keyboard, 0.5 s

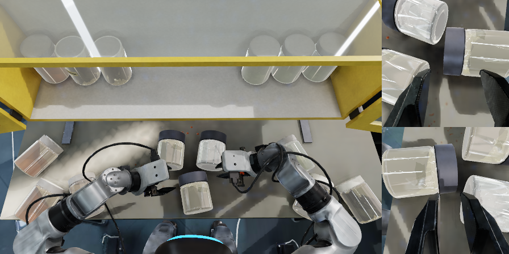R 77 678 173, -72 69 -1, -6 -5 100, 18. L -58 679 154, 71 67 21, 25 3 -97, 48. Camera 805, 0 91 41, 100 0 0

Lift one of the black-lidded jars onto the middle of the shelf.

R> a9 f12 s12 k1 q4 l2 x1 L> d7 f10 s13 k1 e3 j1
